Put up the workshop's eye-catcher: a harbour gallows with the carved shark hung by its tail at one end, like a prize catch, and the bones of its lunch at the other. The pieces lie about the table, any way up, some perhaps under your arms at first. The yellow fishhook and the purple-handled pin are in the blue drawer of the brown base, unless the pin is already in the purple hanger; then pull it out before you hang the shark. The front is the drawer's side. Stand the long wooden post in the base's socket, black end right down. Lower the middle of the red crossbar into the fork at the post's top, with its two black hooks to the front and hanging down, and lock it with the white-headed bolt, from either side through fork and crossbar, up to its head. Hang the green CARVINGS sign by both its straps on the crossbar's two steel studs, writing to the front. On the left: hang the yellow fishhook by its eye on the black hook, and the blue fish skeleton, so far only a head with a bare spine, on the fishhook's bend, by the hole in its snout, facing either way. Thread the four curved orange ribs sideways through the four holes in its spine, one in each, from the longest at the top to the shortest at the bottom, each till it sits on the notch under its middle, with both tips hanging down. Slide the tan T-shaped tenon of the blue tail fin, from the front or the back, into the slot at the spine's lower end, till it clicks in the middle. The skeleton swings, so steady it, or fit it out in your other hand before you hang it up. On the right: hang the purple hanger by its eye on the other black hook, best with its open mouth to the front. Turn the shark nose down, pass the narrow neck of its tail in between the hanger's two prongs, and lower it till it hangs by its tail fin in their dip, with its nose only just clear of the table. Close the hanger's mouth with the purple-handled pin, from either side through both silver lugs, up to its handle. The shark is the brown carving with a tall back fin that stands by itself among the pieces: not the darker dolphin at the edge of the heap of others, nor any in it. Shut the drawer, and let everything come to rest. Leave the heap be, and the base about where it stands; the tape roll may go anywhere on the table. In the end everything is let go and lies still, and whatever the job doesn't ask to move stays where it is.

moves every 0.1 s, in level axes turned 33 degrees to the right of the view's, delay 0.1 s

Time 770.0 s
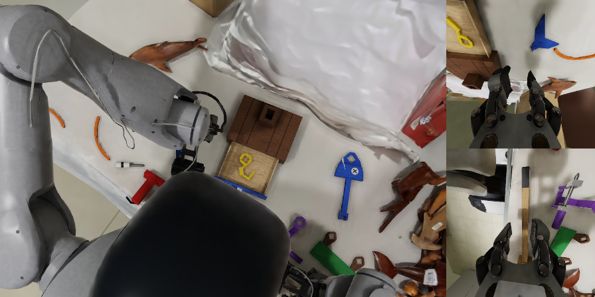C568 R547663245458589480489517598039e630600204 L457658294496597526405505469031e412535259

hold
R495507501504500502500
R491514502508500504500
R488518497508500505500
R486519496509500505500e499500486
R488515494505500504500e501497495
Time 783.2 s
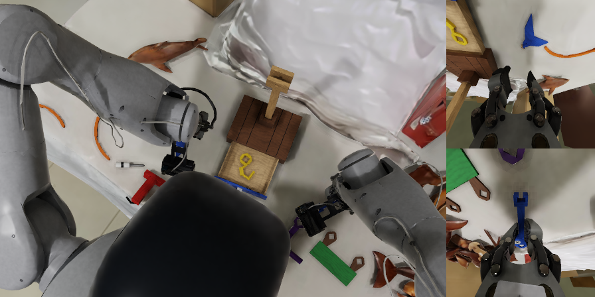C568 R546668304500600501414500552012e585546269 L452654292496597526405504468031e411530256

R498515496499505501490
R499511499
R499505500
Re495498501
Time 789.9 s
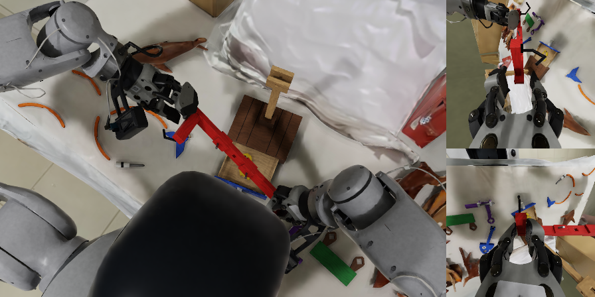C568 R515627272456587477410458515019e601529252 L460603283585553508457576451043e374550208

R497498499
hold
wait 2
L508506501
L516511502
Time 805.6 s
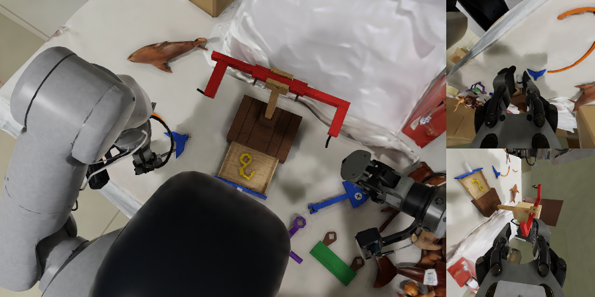C568 R532594304405531499469405504042e626550237 L449646259516598490414519547012e451508247

R497519564505505525500 L550452531500474486490
R478517541503503516500 L549452531500477488490
R463515519500501507500 L546452531499480490490
R462504503500499504500e486512515 L546452533500483491490
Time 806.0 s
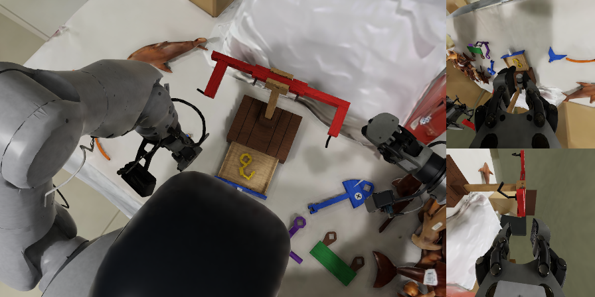C568 R528598325400501507499400498042e617562253 L470627271536593497407536511012e446499233

R468502497e492508508 L545452535500486492490
R474500495 L545452534500488493490e492496488
R477500495 L544453535501488494490e494497493
R487500497 L532464533500491495490
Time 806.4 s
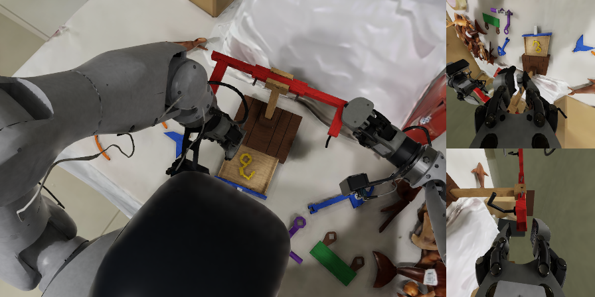C568 R517598325400498507502400498042e613564257 L488608285545589505411545490012e444497227

R495500498 L519475531500494496490
L502491525500497498490
L493501519
L492505510
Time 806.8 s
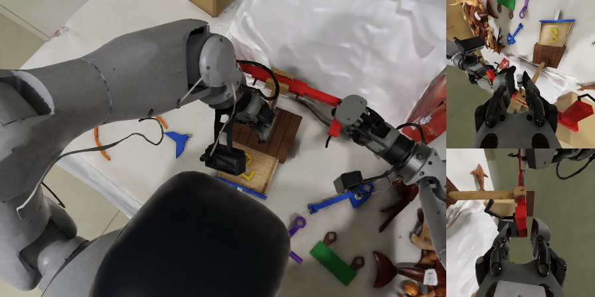C568 R514598324400498506502400498042e612564258 L494599297549587509415550484011e444497229

L497502504
hold
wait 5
R490499500502500500500
R480499500504501500500
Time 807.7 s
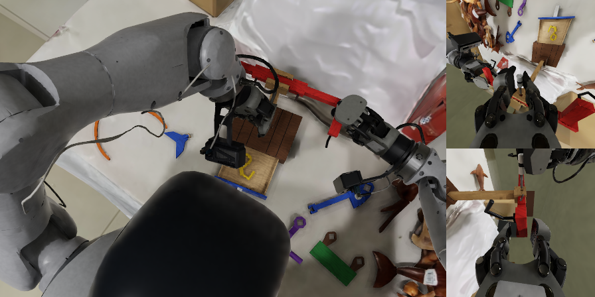C568 R514598324400498507502400497042e612564259 L493600298549587509415550483011e444498231

R476499499503500500500
R478499499
R484499500
R489500500
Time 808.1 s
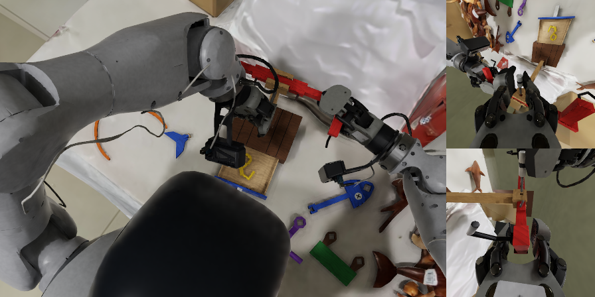C568 R505598324400498507502400494042e609563261 L493600298549587509415550483011e444498231

R495500501501500500460
R499500501501500500460
R501500501500500500472
R501500501500500500477
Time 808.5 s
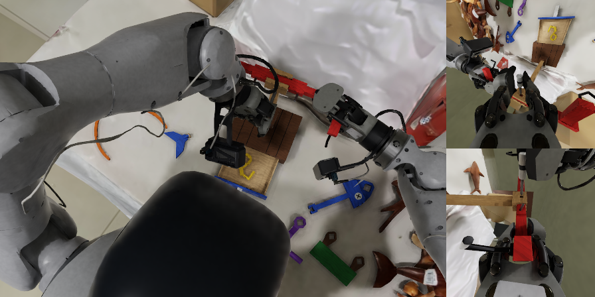C568 R503598324400498506502400493024e607563262 L493600298549587509415550483011e444498231

R501500501500500500477
R501500501500500499477
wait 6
L498500501501500500490
L497500503503500500490
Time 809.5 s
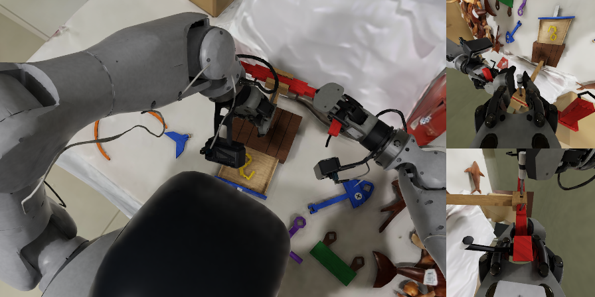C568 R503598324400498506501400493024e607563262 L492600299549587509415550483011e443498231

L497500504
L498500504
L499500507
L499500509
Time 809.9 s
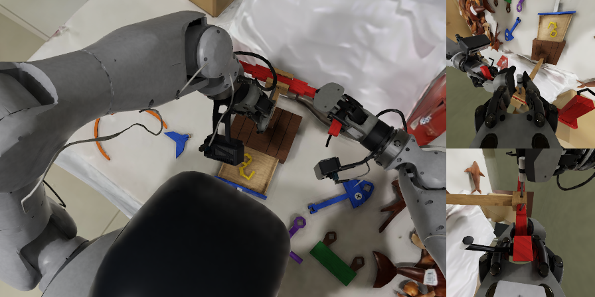C568 R503598324400498506501400493024e607563262 L491600300549587511415550484011e443498231

L498500511
L497500513
L497499513
L497500512
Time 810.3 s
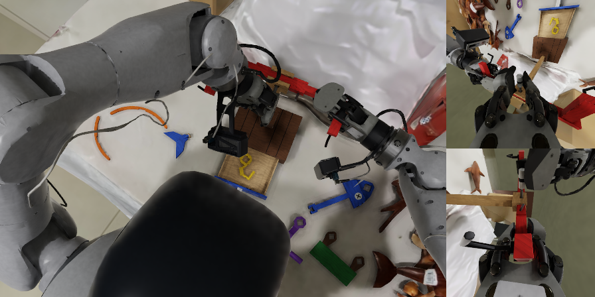C568 R503598324400498506501400493024e607563262 L491600304549586511415550485011e443500234

L497500511
L497500509
L497500509
L497500509
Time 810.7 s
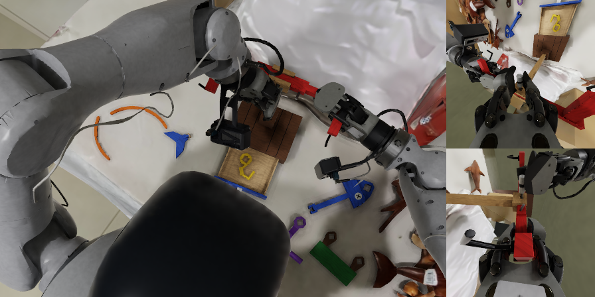C568 R504598325400498507501400493024e607563262 L491600307550586510415550485011e443501236

L497500508
R499500498 L497500506
R499500498 L497500505
R499500497 L497500505
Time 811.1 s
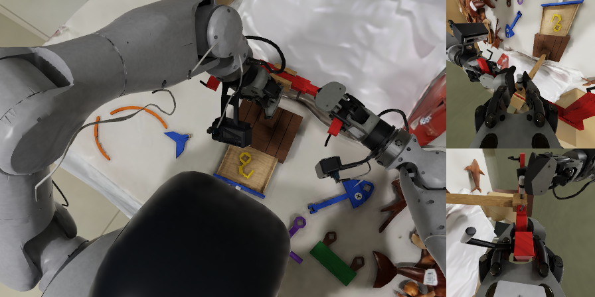C568 R504598325400499507501400493024e607563262 L491600307550586509415551485012e443501237

R499500497 L497500505
R499500498 L497500505
R499500497 L497500505
R499500497 L497500505
R499500497 L497500505
R499500497 L497500505
R499500497 L497500505
R499500497 L497500505
R499500498 L497500505
R499500498 L497500502
R499500498 L498500499
R499500498 L499500495
L501500492500500500490
L502500489
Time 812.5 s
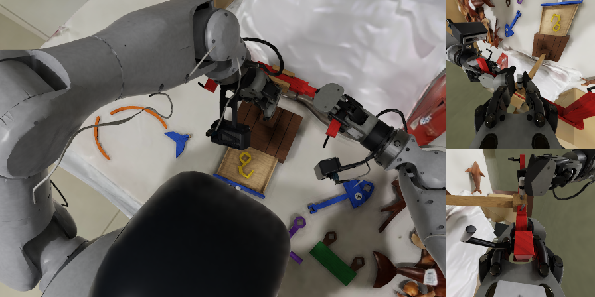C568 R503598324400499506501400493024e607563262 L490600306549586511415550485012e443501236

R501499503 L504500488
R501499503 L504500489
R500499502 L504499490
R500499502 L503499492
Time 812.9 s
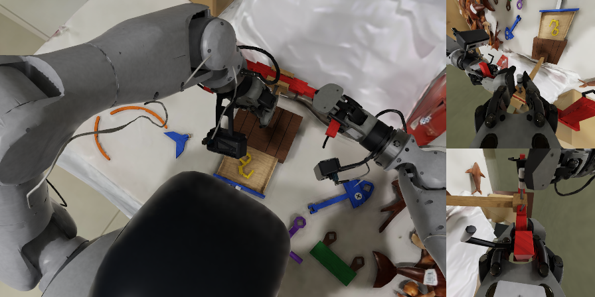C568 R503598324400499506501400493024e607563262 L491600302549587510415550485012e443499233

R501499502 L503500493
R501499502 L502500496
R500500502 L502499498
R500500502 L502499500
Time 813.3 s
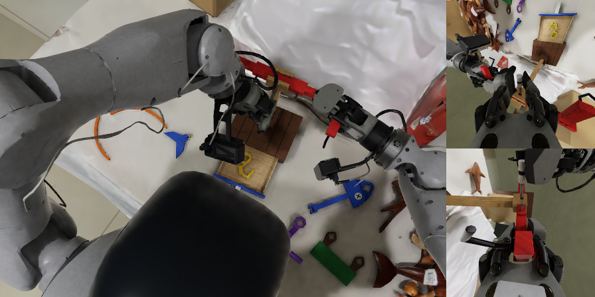C568 R503598324400499506501400493024e607563262 L492600300549587510415550485012e443499232

R500499502
R501499502
R501499502
R500499502
R500500502
R500500502
R501499502
R501499502
R500499502
R500499502
R500499502 L498500498500503500490
R500499502 L495499497500505501490
R501499502 L495499501
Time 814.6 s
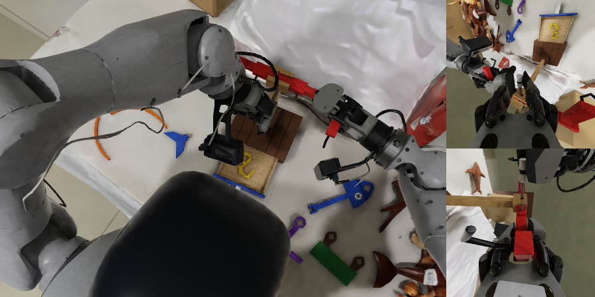C568 R503598324400499506501400493024e607563262 L492600299549587509414550488011e443499232

L497499506
L498500509
L497501510
L497501511
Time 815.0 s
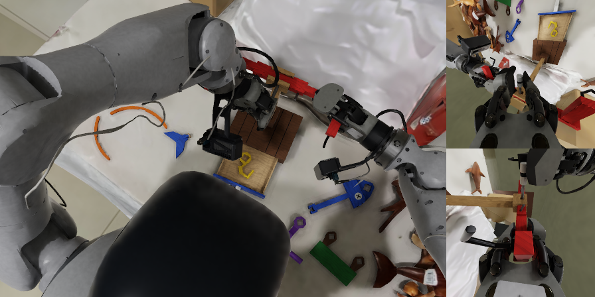C568 R503598324400499506501400493024e607563262 L491600301549587508414550489011e443499233

L497500512
L497499513
L497500513
L497500512
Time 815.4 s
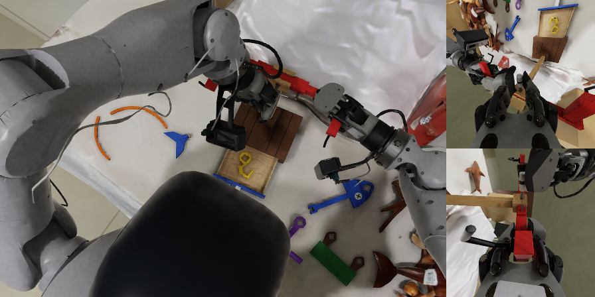C568 R503598325400498507501400493024e607563262 L490600306549587508414550489011e443501236

L498500509
L498500508
L498500507
L498500505
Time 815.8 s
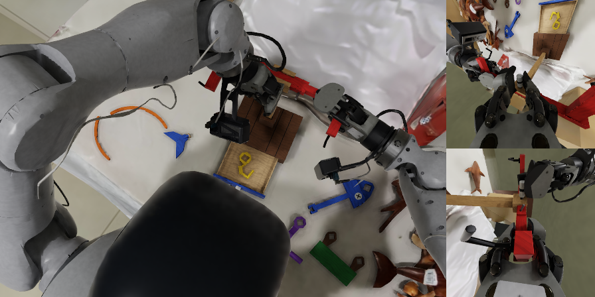C568 R503598324400498506501400493024e607563262 L490600309549587508414550489011e443502238

L499500502
hold
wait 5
L499500502
L499500504
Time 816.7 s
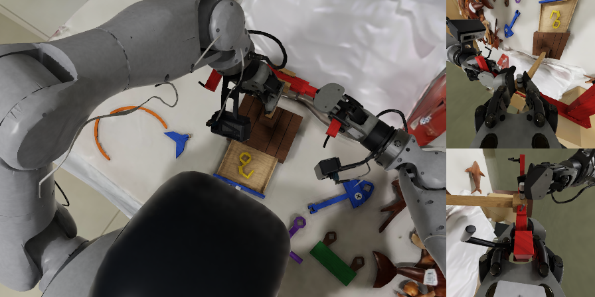C568 R503598324400498506501400493024e607563262 L490600310549587508414550489011e443502239

L499500503
hold
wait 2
L500500501500500500523
L500500501500500500523
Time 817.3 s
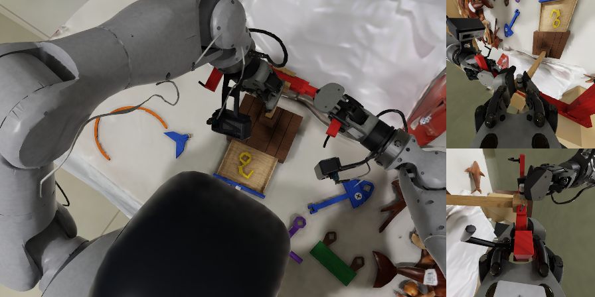C568 R503598324400498506501400493024e607563262 L490600310549587508414550489013e443503239

L500500500500500500518
hold
hold
hold
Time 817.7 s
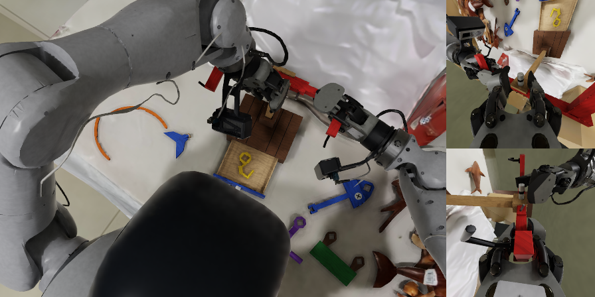C568 R503598324400499506501400493024e607563262 L489599311549587508414550489033e443503239

hold
L494490498
L489480497
R500500500500500501521 L487477499
R500500500500500501521 L489479500
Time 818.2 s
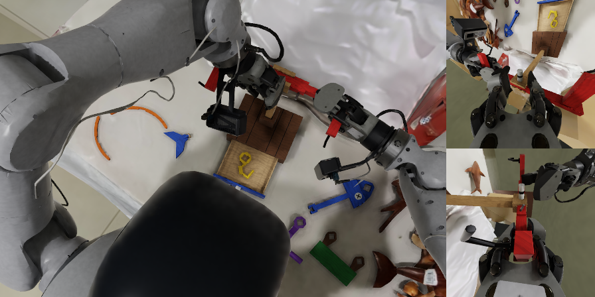C568 R503598324400498506501400493025e607563262 L487595309549587507414549489033e442501237

R511501499500500500518 L494488500
R523502499500500500505 L498495501
R539502502
R550502504
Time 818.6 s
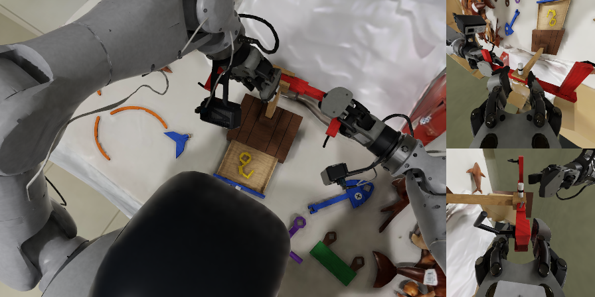C568 R509598323400498505502400493044e610564260 L485591310549587508414549489033e440500235

R554504506498504498500
R552506505496505497500
R543521489487513490511e536499458
R536537476478522483511e545497439
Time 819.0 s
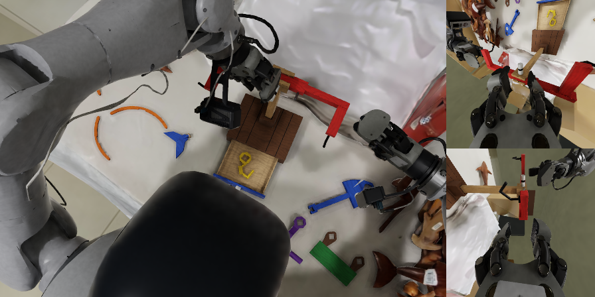C568 R529601324401504511496400499046e619564250 L484591310549587508414550489033e440500235

R529538462476524483507
R525536462476525483500
R522535461475524483500
R521536461475524483500
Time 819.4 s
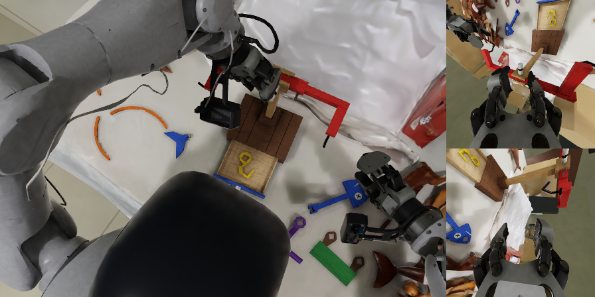C568 R541620311416540537476412541054e633565227 L484591310549587508414550489033e440500235

R519536462476524483500
R518538461476523483500
R518539460475523482500
R518540460474523481500
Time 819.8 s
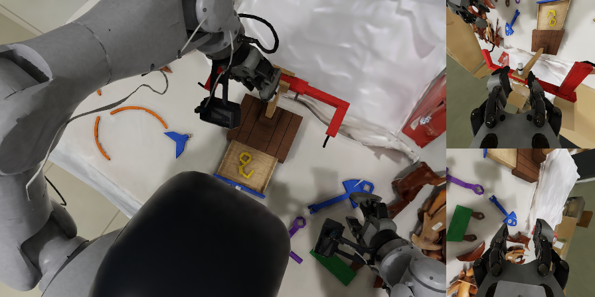C568 R551636296448574541479442578054e636568216 L484591310549587508414550489033e440500235

R518541459474522481500
R518543459474521481500e488491543
R515536466478517484500e486496540
R510529473482513488500
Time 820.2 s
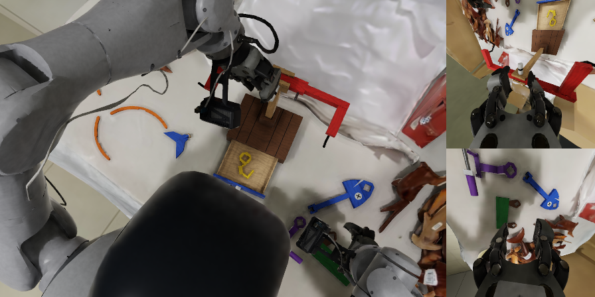C568 R560652281482596521500478598054e633564228 L484591310549587508414550489033e440500235

R511526478485512488500
R512525479485512488500
R507516486491506493500
R502506496497501498500
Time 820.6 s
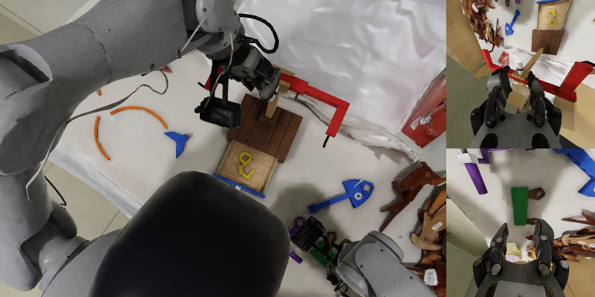C568 R564662272499600502516498599054e628563240 L484591310549587508414550489033e440500235

R501502499
R501502500
hold
hold
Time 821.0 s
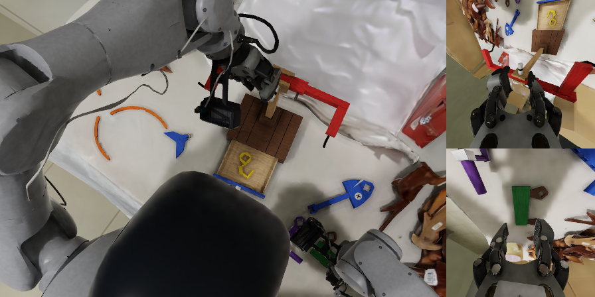C568 R564663271500600501517499599054e627563241 L484591310549587508414550489033e440500235

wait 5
R499511500
R499523501
R500527499
R500526498500500500500
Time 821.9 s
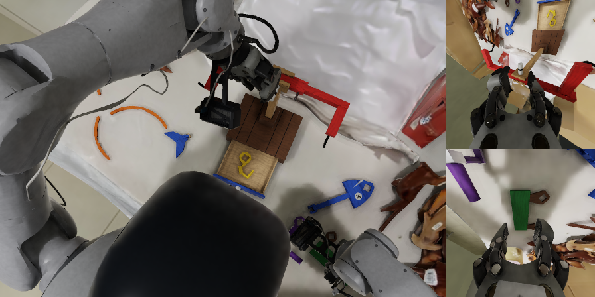C568 R564668272500600501516499599054e625565244 L484591310549587508414550489033e440500235

R500518499
R501512498
R501505500500500500460
R501502500500500500460
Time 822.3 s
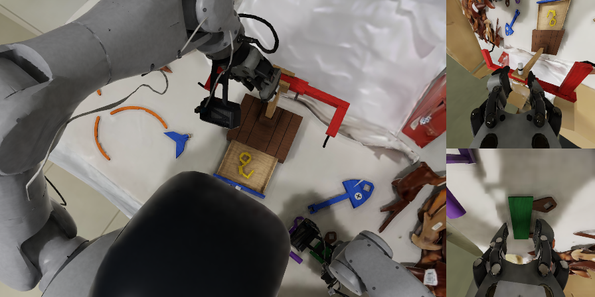C568 R563675271499600500516500599048e624567246 L484591310549587508414550489033e440500235

R501500501501500499460
R501500500501501499466
R501500500500500500466e502504498
R501500500500500500466
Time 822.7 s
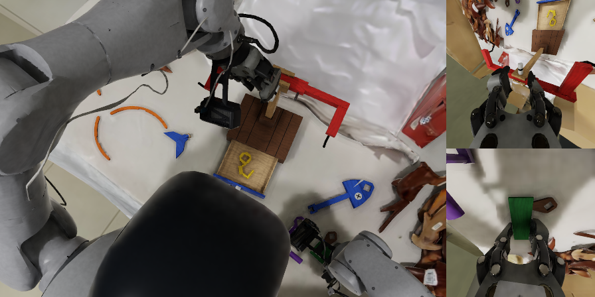C568 R563675272500600501516499599035e624568246 L484591310549587508414550489033e440500235

hold
hold
hold
hold
hold
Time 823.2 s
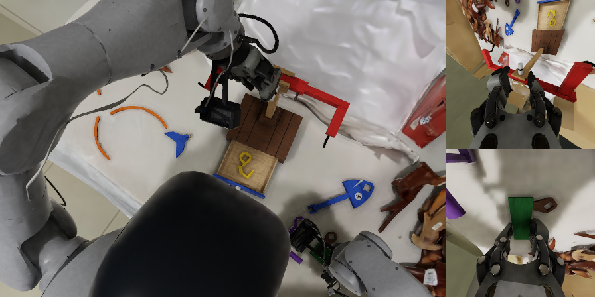C568 R563675272500600501516499599035e624568245 L484591310549587508414550489033e439500235

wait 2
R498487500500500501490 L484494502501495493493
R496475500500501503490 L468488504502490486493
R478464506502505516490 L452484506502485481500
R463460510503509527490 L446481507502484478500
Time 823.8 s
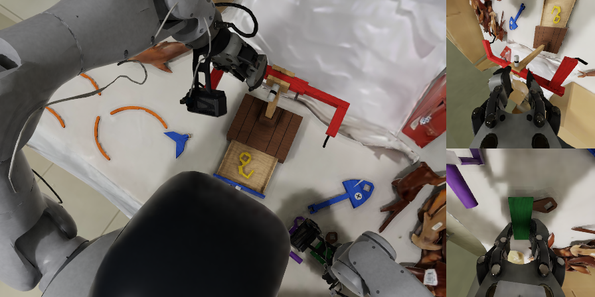C568 R561669271494600500518501598035e626567242 L476587311559579515423561482027e429501232

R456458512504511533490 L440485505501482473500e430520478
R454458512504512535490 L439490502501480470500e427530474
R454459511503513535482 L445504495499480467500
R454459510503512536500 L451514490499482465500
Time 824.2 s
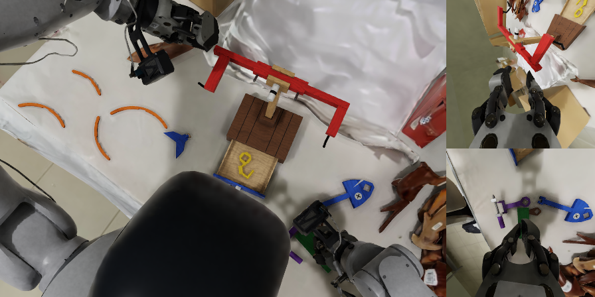C568 R542652276450586510532508594000e633569228 L452582313579551535459585468027e404509223

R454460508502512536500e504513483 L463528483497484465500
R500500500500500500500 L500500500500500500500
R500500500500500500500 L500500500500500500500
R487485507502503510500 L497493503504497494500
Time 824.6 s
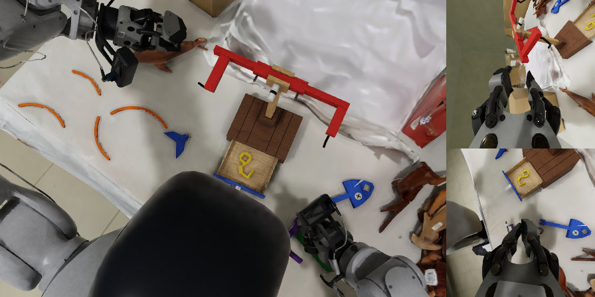C568 R532643278430569517537515592000e635572222 L442586310584530545487592463027e389521218

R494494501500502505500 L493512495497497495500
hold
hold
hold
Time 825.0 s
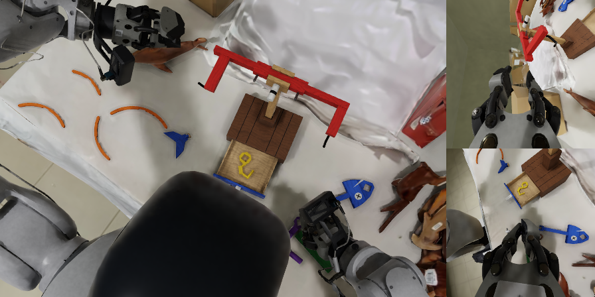C568 R530641279426564520538516591000e635572222 L440587310585525547492593463027e388522217

R506507497499497491540
R514516495497495482540
R518519496497494476537
R520522495497493473518
R521523494497492472506
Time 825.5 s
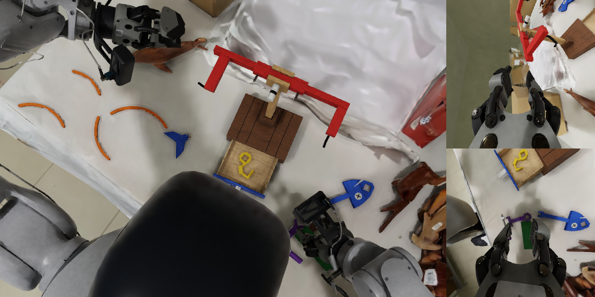C568 R537649277446584512537511592043e633570228 L440587310585525547492593464027e388522217

R522525494496492470500
R519522495496493474500
R514518496497493479500e478504534
R512516497498494482500e480507527
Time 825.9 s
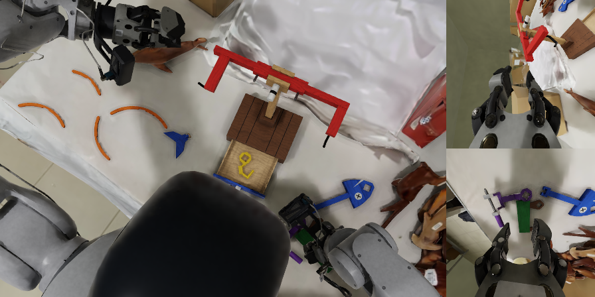C568 R547659274482598503531503595046e625568243 L440587310585525547492593464027e388522217

R509515496498495485500
R505508498499497491500
R500502500
hold
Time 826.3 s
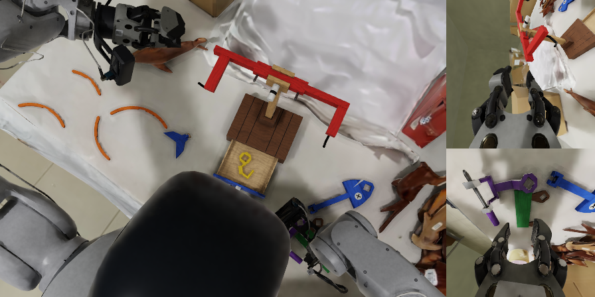C568 R550663273500600500526500597046e619569251 L440587310585525547492593464027e388522217

hold
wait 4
R500511501
R499522502
R499527500
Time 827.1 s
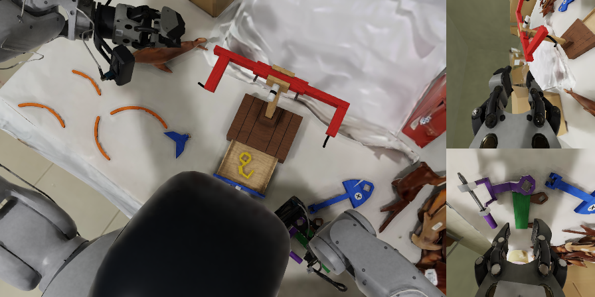C568 R550666274500600501526499597046e619570252 L440587310585525547492593464027e388522217

R499526499499501500500
R500519499
R500512498
R500506499500499500460
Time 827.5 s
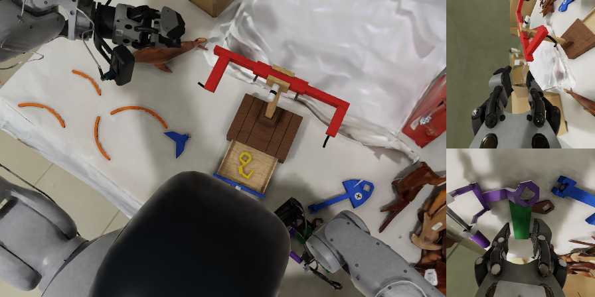C568 R550674274500600500527500596046e616574254 L440587310585525547492593464027e388522217

R500502499500499500460
R500501500500500501466
R500501500500500501466
R500501500500500500466
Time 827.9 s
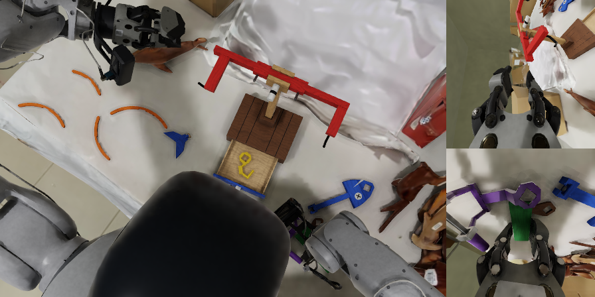C568 R550675274500600500527500596035e616574254 L440587310585525547492593464027e388523217

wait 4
R497486500500501503490 L494506500496493493500
R495472501500502505490 L488512500492486487500
R481463509503507518490 L483521498487481482500
R469462515504512531490 L482522499485478479500
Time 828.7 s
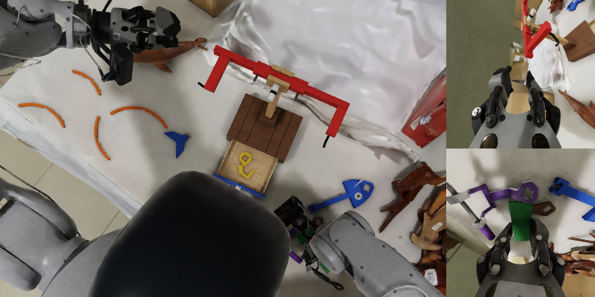C568 R547668274492600500530502596035e620572251 L437590311580519557510590457027e385525215

R467462516503516536490 L481525498483476477500
R467462516503517537490 L482525497483476476500
R465463511503516538490e519514460 L484525495482477475500
R464464508502516538490e513515467 L485524495481477475500
